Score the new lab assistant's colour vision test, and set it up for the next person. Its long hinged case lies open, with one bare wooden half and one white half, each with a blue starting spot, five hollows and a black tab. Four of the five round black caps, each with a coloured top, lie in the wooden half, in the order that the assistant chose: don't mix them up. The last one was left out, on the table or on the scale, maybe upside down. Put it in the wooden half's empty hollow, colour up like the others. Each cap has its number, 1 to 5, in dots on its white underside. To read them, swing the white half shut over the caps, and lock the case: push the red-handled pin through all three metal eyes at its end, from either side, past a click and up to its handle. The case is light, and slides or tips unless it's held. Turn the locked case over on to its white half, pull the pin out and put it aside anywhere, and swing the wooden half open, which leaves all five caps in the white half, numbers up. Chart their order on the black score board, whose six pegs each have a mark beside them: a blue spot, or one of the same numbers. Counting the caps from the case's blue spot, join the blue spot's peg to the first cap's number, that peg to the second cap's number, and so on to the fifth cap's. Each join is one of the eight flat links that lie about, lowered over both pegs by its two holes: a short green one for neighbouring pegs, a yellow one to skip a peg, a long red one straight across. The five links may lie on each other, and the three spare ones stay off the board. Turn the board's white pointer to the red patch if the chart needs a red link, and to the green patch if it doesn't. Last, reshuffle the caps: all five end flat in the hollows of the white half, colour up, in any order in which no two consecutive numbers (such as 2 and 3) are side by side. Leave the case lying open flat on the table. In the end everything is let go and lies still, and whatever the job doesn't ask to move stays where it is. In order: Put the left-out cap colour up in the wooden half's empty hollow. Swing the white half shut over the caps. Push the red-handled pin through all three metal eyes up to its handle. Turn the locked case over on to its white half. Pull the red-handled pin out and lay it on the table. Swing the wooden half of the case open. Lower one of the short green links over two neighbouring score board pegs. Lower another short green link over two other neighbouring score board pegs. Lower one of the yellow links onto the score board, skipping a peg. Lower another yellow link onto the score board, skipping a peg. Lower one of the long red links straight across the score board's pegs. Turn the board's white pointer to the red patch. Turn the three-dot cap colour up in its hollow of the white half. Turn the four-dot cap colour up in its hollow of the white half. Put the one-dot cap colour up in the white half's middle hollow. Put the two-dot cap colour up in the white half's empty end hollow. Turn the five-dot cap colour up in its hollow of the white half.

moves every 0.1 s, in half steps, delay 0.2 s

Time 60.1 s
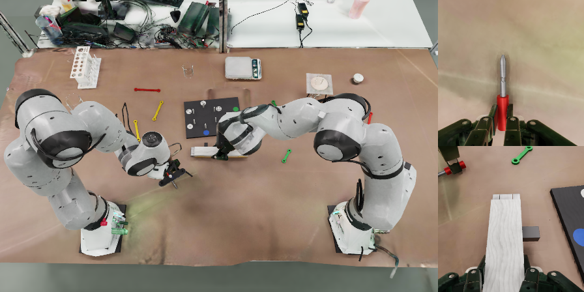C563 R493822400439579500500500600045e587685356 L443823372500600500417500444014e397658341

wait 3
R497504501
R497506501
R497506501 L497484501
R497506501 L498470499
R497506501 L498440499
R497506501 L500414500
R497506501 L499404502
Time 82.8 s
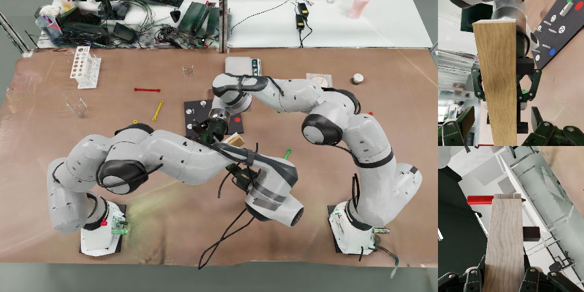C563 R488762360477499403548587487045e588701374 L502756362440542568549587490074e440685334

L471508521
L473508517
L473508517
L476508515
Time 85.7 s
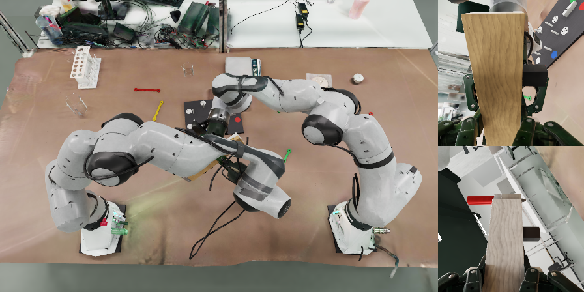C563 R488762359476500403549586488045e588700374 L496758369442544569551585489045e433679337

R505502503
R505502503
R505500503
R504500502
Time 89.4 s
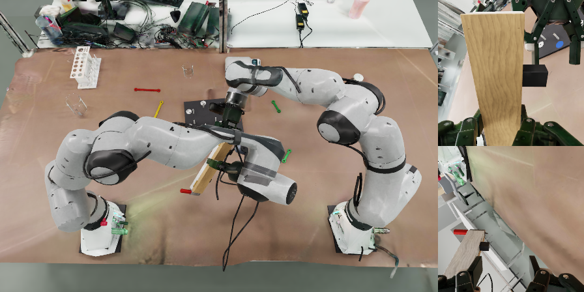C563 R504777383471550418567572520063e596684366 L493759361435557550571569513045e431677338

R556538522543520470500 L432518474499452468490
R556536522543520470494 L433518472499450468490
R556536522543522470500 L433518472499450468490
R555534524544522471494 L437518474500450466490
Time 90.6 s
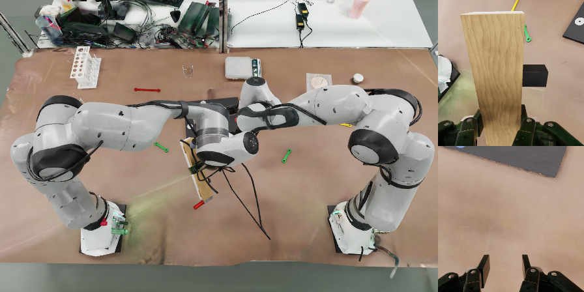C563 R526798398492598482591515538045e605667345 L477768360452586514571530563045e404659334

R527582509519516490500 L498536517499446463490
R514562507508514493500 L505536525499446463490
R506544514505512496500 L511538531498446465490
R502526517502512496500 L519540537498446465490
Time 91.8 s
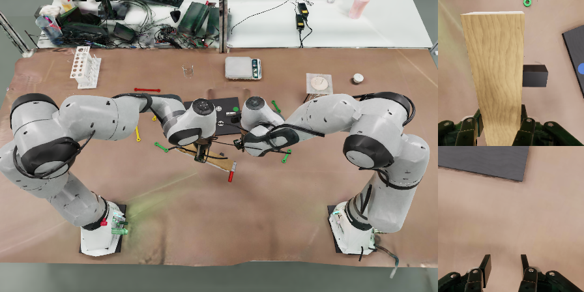C563 R533811400500600500595500530042e601668343 L484785382498600502524499597045e395657335

L545556557493444465490
L543556561494444463490
R504496497 L542554562494444463490
R498498486 L542562571496442464490
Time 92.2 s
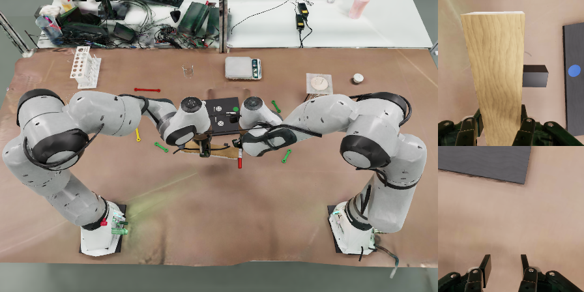C563 R532812402500600501596500529042e600669344 L489793390515599503503496600045e398658341

R491498475 L539568581497442467490
R485496465495496502500 L532552577498450474490
R477494458495494502500 L527556573497458480490
R471490451494494503500 L522556570495464484490
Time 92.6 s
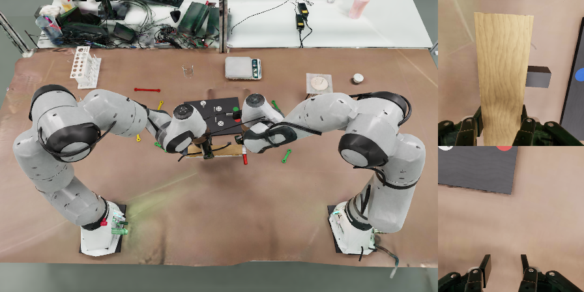C563 R535812406502600502596498527042e600669345 L493802393526596506488497599045e402662347

R468488449495492504500 L519546568496466487490
R467484447495492506500 L517548567495466488490e541540546
R468482445495492506500 L515546566497468489490e540540544
R471484444493492505500 L515544566497470489490
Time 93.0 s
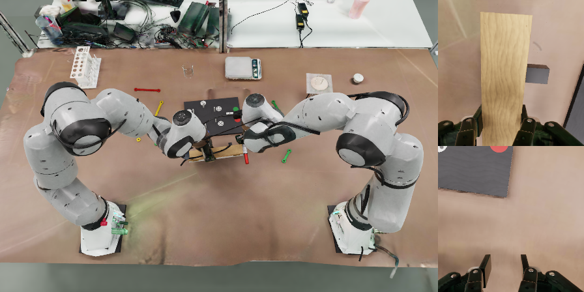C563 R536814408502600503596497527042e599670345 L494810393530595507484498599046e407665352

R473484443494492503500 L515538566497470492490
R473486443494492503500 L512536567497472492490
R473486443493494505500 L511532565497472492490
R471484442493494505500 L511536565497472492490
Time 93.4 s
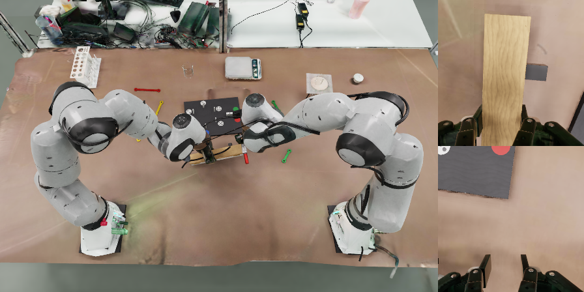C563 R535814408502600503596497527042e599670345 L495814393531595507482498598046e410668355

R475484444493494505500 L512536563497474492490
R489488452492496503500 L510534559497474492490
R500490457493498501500 L507532560497474492490
R503490456493498501500 L506532562499474493490
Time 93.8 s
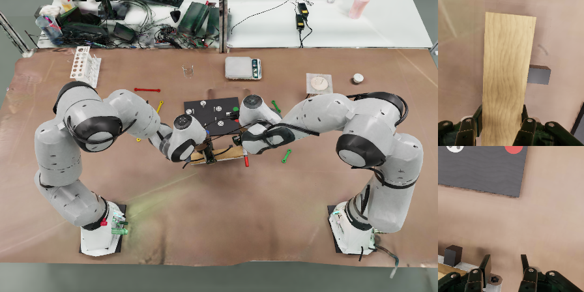C563 R532813406501600504596498529042e598670345 L495817394531595507482499598046e412670357

R503490456493498501500 L506530562499472493490
R504490457493498501500 L504528561497472492490
R503490459493498501500 L504528561497472494490
R503490459493498501500 L504526561497472494490
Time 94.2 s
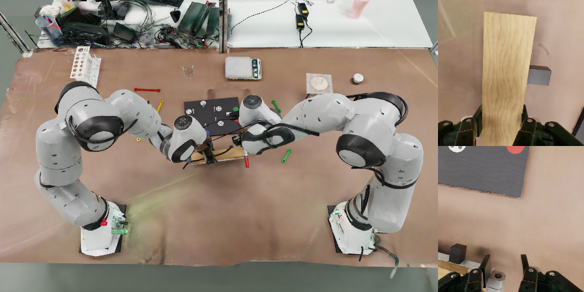C563 R532813406500600504596498529042e598670345 L496818394531595507482499598046e412670357

R503490459493498501500 L504526561497472494490
R504490457493498501500 L504526561498472495490
R504490457493498501500 L504524561498472495490
R503490459493498501500 L504524561498472495490
R503490459493498501500 L504524561497472494490
R505490460493500501500 L503524563497472492490
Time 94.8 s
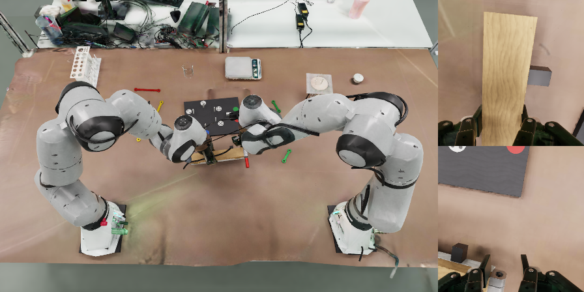C563 R531813406500600504596499529042e598670345 L496818394531595507482499598046e413670357

R505490460493500501500 L503524563497472492490
R505490460493500501500 L502524562497472492490
R505490460493500501500 L502524562497472492490
R500500500500500500500 L500500500500500500490
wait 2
R504500505
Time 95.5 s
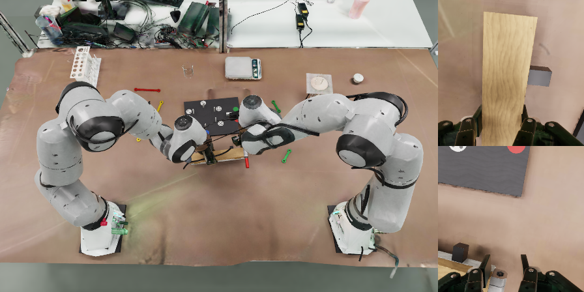C563 R531813406500600504595499530042e598670345 L496818394531595507483498599046e413670357

R507500508 L497500505498494499490
R509500509 L497500505498492499490
R509500509 L497500505498492499490
R507500508 L497500505498492499490
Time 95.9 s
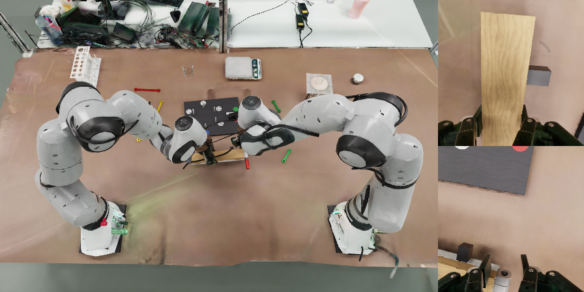C563 R530813405500600503595499530042e598670345 L496818393531595507485498599046e413670357

R506502505 L498500504498494499490
R505502503
R503502499
hold
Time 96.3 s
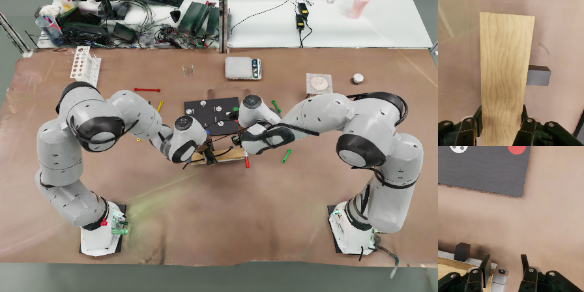C563 R531813406500600504596499529042e598670345 L496818394531595507484498599046e413670357

R502502496
R502502496
R502502496
R502498501 L499500502500502500490
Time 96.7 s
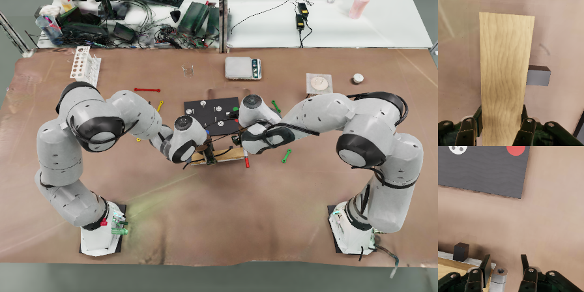C563 R531812406500600504596499529042e598670345 L496818394531595507483499598046e413670357

R500494504 L499500502500504500490
R500486509 L499500502500510500490
R500476513 L499500502500514500490
R499462511 L500502500501516503490
R501450507 L502506496500516504490
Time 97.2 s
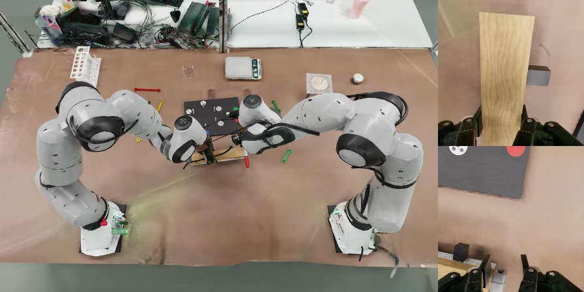C563 R531812407500600504596499529042e598670345 L496818394531595507483499598046e413670357

R504446484497504501500 L505508491499516506490
R507446461497510501500 L506510492498514508490
R510456433497516501500 L508512493498514508490
R513470410497520501500 L507514495499512511490
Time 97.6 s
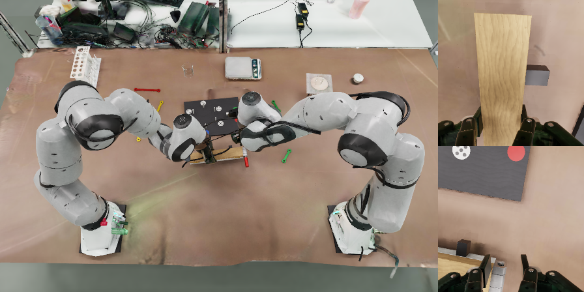C563 R531809407501600503596498529042e600669344 L495818395531595506485499599045e412670358

R518480397496522503500 L511516492499512511490
R519486399496520503500 L512516490499512511490
R516484425498516504500 L513516489500512509490
R514490442499514506500 L512516490500512509490
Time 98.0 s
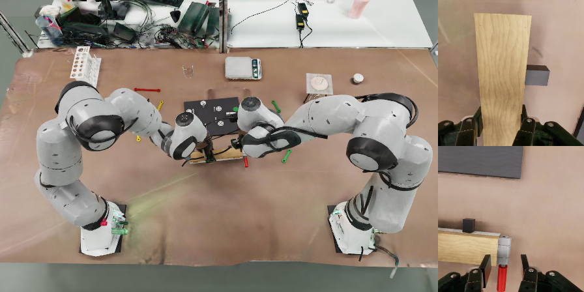C563 R531807396503600501598497520042e603667341 L494819395528596504485500599045e413671358

R511494456501512507500 L509516491500510509490
R509500462501512507500 L508516493500510509490
R506500463501510507500 L508516493501508507490
R502496470499508506500 L509516491501508507490
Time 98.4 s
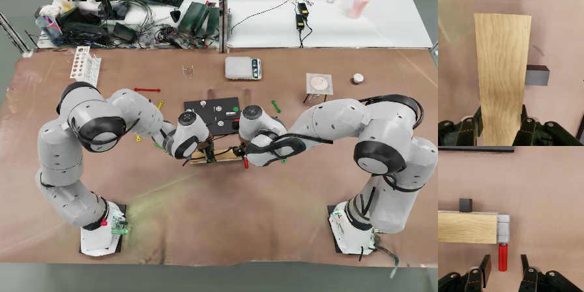C563 R533808388503600500599497514042e605665338 L495819395526596503487501599045e414671357

R500496478501506507500 L509514491501510507490
R499496484501506507500 L509514491501510507490
R499500488501506507500 L509514491501510507490
R499504488501506507500 L508514493501508507490
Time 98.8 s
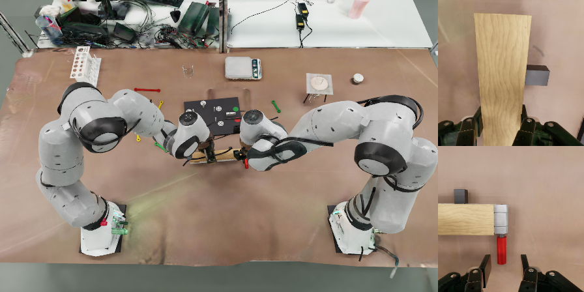C563 R534810385503600500599497512042e604665338 L495820395525597503487501599045e414671357

R498508490499504506500 L508512493499508506490
R496506491499504506500 L506510497500506504490
R495502493499504506500 L504506497
R491500495499504506500 L497506496
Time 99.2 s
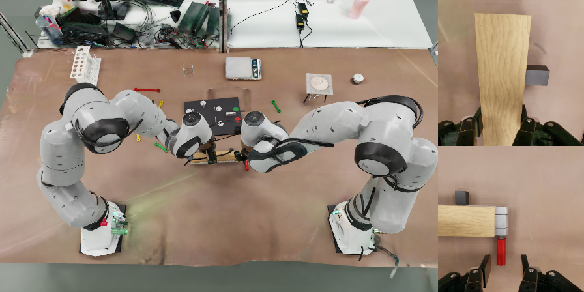C563 R534812384503600500599497512042e604665338 L496821394523597502489500599045e416672357

R491500495499504506500 L496506495
R491500495499504506500 L496504495
R491500495499504506500 L496504495
R493500496500504504500 L496504495
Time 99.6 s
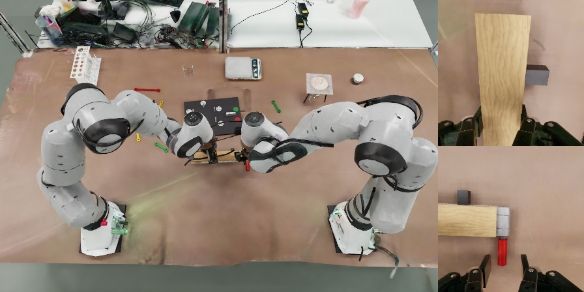C563 R534812384503600500599497511042e604665338 L497821394522597502491500600045e416672357

R497500496 L496504495
L496502498
hold
hold
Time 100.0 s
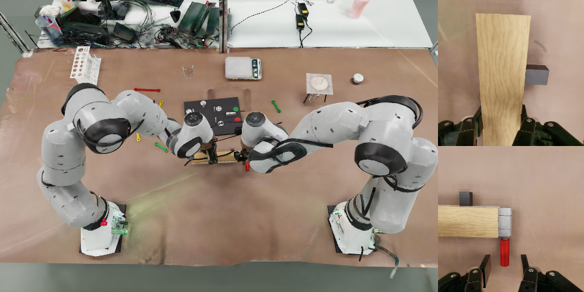C563 R533812383501600500600499510042e604665338 L496822394522598502491500600045e416673357

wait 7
R500510500500502500500
R498522499499504502500
R497536496499506502500
R497546496500508500500
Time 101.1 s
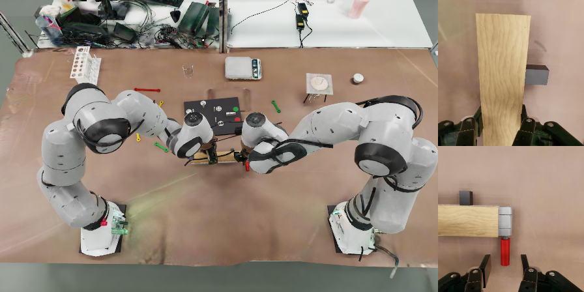C563 R533812383501600500600499509042e604665338 L496822394522598502491500600045e416673357

R496554495
R495554497
R492542498
R492530498
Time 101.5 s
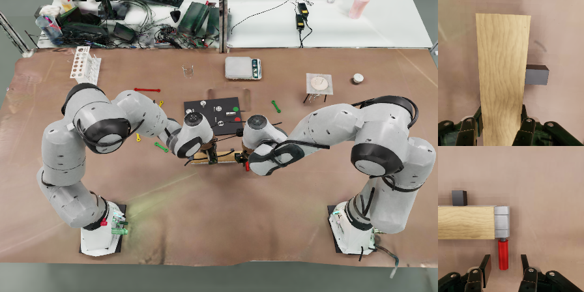C563 R534816383500600500600500506042e602666338 L496822394522598502491500600045e416673357

R489520499
R488514501
R488512501
R488512501
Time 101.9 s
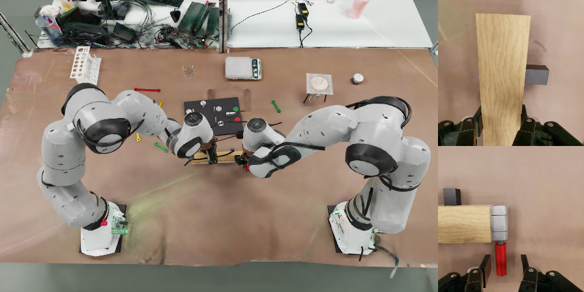C563 R534820382500600500600500506042e600668339 L496822394522598502491500600045e416673357

R490512502
R491512504
R492508507
R495506506
R497502505
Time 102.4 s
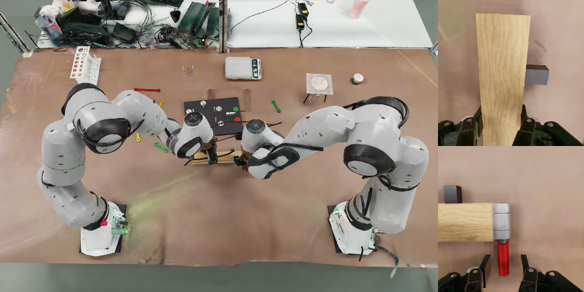C563 R533821382500600500600500506042e599668339 L496822394522598502491500600045e416673357

hold
hold
R502498496500500500460
R502498496500500500460
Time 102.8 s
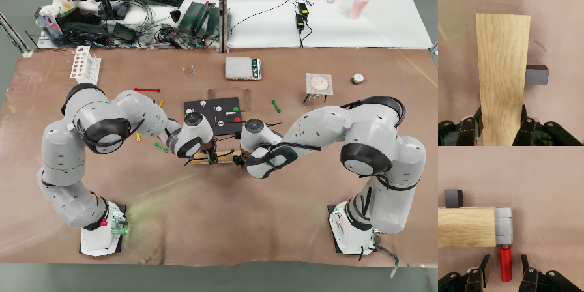C563 R533822383500600500600500505042e597669340 L496822394522598502491500600045e416673357

R504498497500500500460
R504498497500500500474
R503498499500500500486
R503498499500500500486
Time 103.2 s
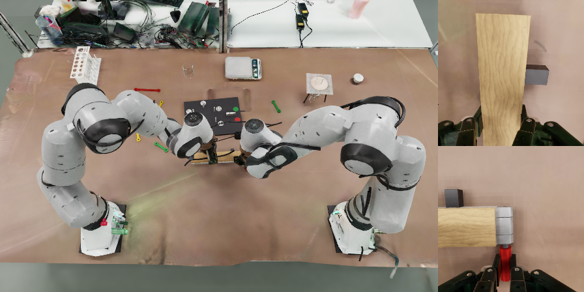C563 R533822382500600500600500505015e597669340 L496822394522598502491500600045e416673357

R503498499500500500486
R503498499
R503498499
R503498499
R503498499
R504498505
R503498511
R502498513
R503498520
R502498526
R502498526
R501498523
R502500522
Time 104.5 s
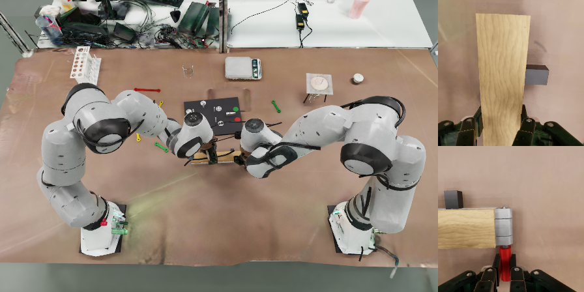C563 R533822383500600500600500505015e597669340 L496822394522598502491500600045e416672357

R501500519
R502502517
R503502511
R504502509
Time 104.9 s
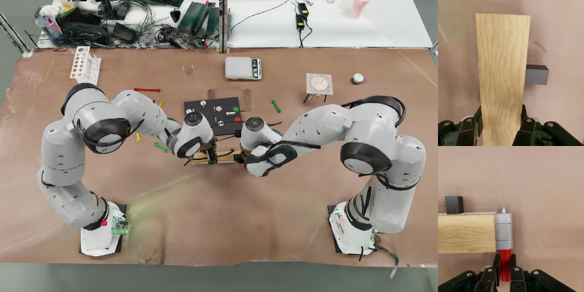C563 R532821385500600500600500504015e598669341 L496822394522598502490500600045e416672357

R504502505 L501500494
R504502505 L501500494
R505502503 L501500494
R505502503 L501500494
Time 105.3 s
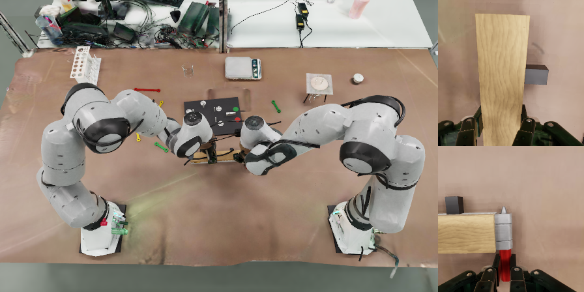C563 R532821386500600500600500505015e597670341 L496822395522598502490500600045e416672357

R504502502 L503500495
R504502502 L503500495
R504502500 L503500495
R504502500 L503500495
R504502500 L503500495
R504502500 L503500495
R504502500 L503500495
R505502498 L503500495
R505504494 L503500495
R506504488 L503500495
R507504481 L503500495
R507504474 L503500495
R508504468 L503500495
R508502463 L503500495
R508502459 L503500495
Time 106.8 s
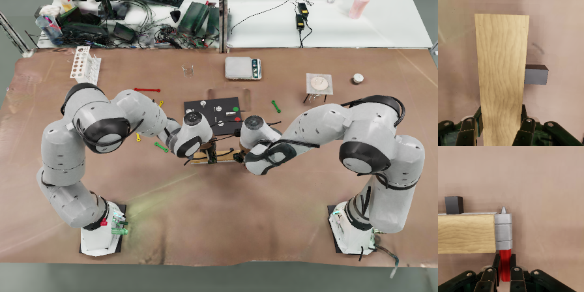C563 R532821386500600499600500505015e597670341 L496822395522598502490500600045e416672357

R509502453 L503500495
R510502446 L503500495
R509500439 L502500496
R510500433
R511500422
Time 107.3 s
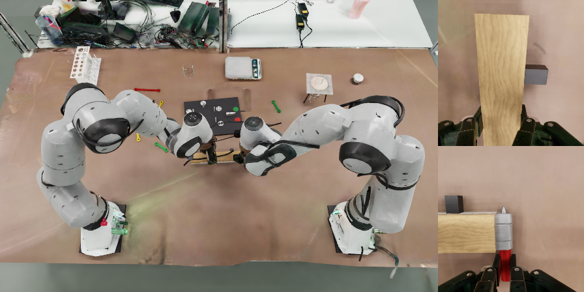C563 R532822384500600499600500506015e597670341 L496822394522598502491500600045e416672357

R513500414 L504500502
R514500408 L504500505
R514498404 L504500509
R516498391 L504500513
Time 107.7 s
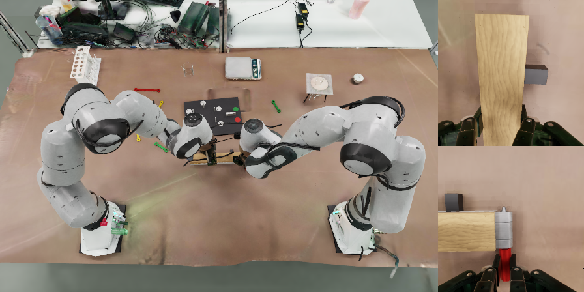C563 R532822382500600500600500505015e597669340 L495822392521598501492500600045e416672357

R517498380 L504500513
R517496371 L504500513
R516492371 L504500513
R514488390 L504500513
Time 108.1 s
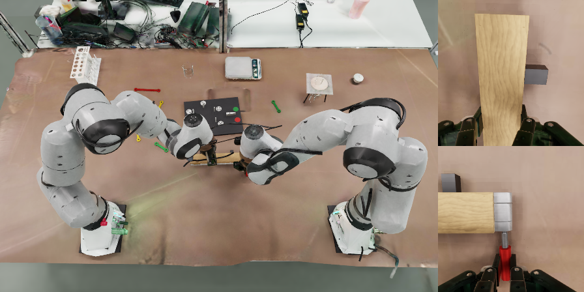C563 R532822375501600499600499505015e598669337 L496822392521598501493500600045e416672356

R511482409 L504500513
R506478424504500505490 L505500512
R503476429506500505490 L507500508
R501474433506500505490 L508500506
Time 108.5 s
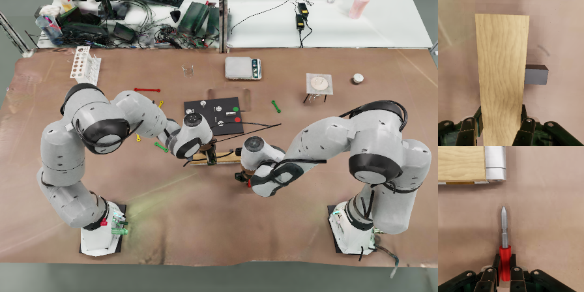C563 R534824363503600498600497505015e598667334 L495822393521598501491501600045e416672356

R498474438505498507490 L509500505
R499474445505498507490 L510500503
R499482454505498507490 L510500503
R500488457505500507490 L510500503
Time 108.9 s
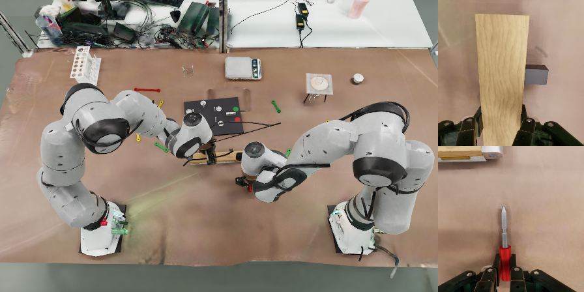C563 R535823357504600498600497505015e599667332 L495822394521598502490500600045e416672357

R499494459505500507490 L511500501
R497498458505500507490 L509500500
R496496460503500506490 L507500499
R494494463503500506490 L505500498
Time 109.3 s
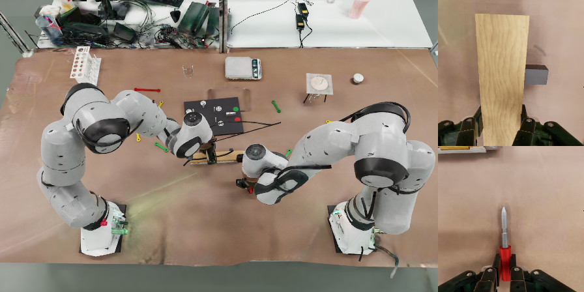C563 R535823356503600498600497505015e600666331 L495822394521598502490500600045e416672357

R496494464504500505490 L504500497
R496494464504500505490 L502500496
R496494464504500505490 L502500496
R496494464504498505490 L502500496
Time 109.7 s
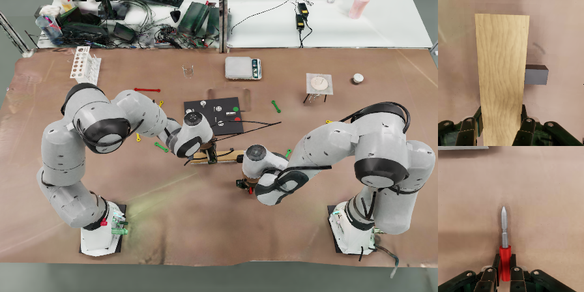C563 R535824355503600498600497505015e600666331 L496822394522598502490500600045e416672357

R499494468 L502500496
R501494476 L500500496
R506494489 L500500496
R504494500
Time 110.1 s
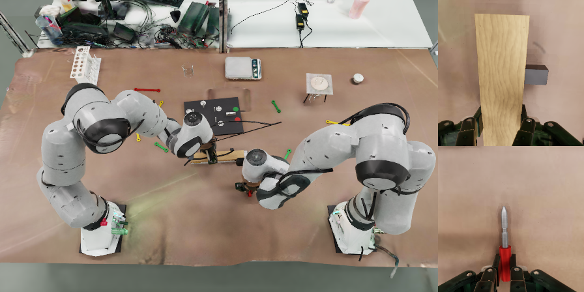C563 R534824352501600500600499506015e600666330 L496822394522598502490500600045e416672357

R502494505
R498494508
R496494507
R496494507
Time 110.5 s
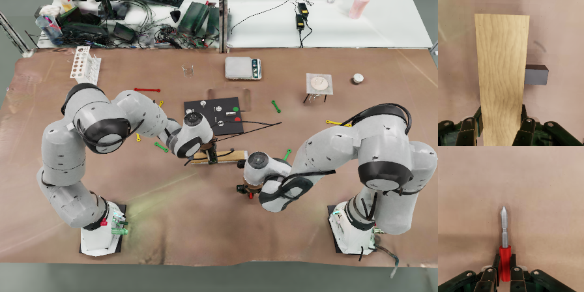C563 R535824350501600500600499506015e601666329 L496822394522597502491500600045e416672357

R498496508
R499498506
R500500504
hold
